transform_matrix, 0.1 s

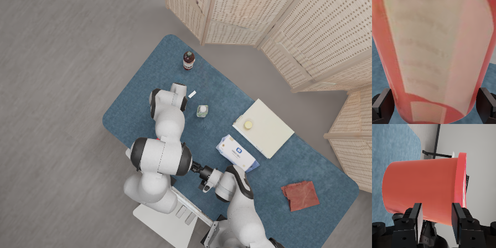R 197 204 152, -13 98 -16, -16 13 98, 28. L 227 351 86, -83 -34 -43, -39 92 2, 72. Camera 312 287 1433, 4 2 -100, 60 -80 0
right matrix: -0.978 -0.162 -0.130 0.197 -0.153 0.134 0.979 0.204 -0.142 0.978 -0.156 0.152; gripper: 0.028
left matrix: -0.394 -0.386 -0.834 0.227 -0.183 0.922 -0.340 0.351 0.901 0.019 -0.434 0.086; gripper: 0.072

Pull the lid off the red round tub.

right matrix: -0.990 -0.116 -0.084 0.198 -0.094 0.088 0.992 0.214 -0.107 0.989 -0.098 0.142
left matrix: -0.378 -0.369 -0.849 0.225 -0.151 0.930 -0.336 0.350 0.913 0.001 -0.407 0.059; gripper: 0.032
